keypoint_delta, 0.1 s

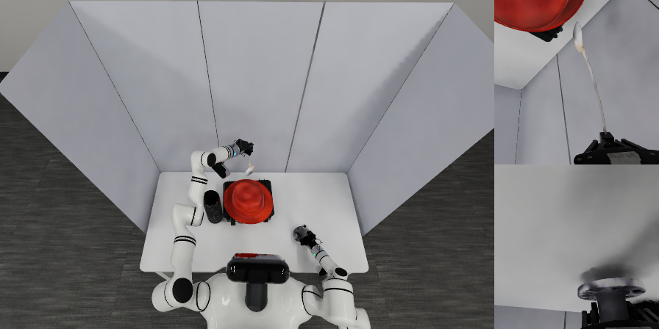R 303 1375 447, -29 56 78, -92 5 -38, 43. L 19 977 739, 53 57 63, -69 -13 71, 3. Camera 1430, 0 84 54, 100 0 0

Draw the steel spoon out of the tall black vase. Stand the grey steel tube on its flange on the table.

R499499505461498487540492522 L502497499506498497499497503
